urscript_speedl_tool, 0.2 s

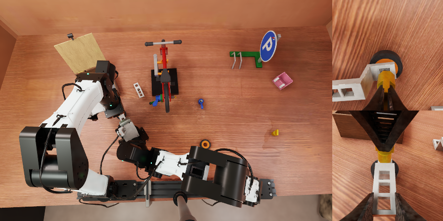R -173 727 179, -48 42 77, 85 0 53, 22. L -212 713 241, 1 100 0, -39 0 92, 6. Camera 786, -2 95 32, 100 2 0

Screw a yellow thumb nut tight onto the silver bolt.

speedl(in_tool([0.000, 0.000, 0.000, 0.00, 0.00, 0.00]), a=5) # right
rq_move(211) # right
speedl(in_tool([0.001, -0.002, 0.001, 0.00, 0.00, 0.00]), a=5) # left
rq_move(253) # left
